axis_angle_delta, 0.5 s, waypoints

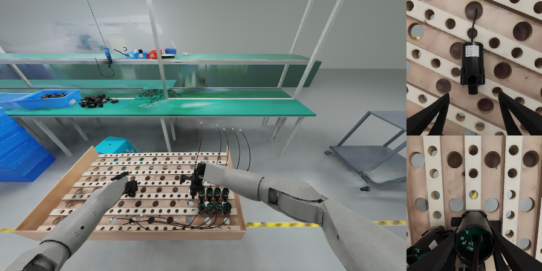R 592 121 122, 0 31 -95, 100 0 0, 44. L 587 546 92, 27 19 -94, 41 -91 -7, 71. Base. Camera 157 59 927, 77 0 -64, 0 -100 0

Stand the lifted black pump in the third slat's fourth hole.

right position: -0.3 0.0 -0.3; rotation: -0.07 0.78 0.62 0.3; gripper: 3.3
left position: 0.1 0.3 0.1; rotation: 0.64 -0.08 0.76 0.2; gripper: 7.2
base: 0.0 0.0 0.0
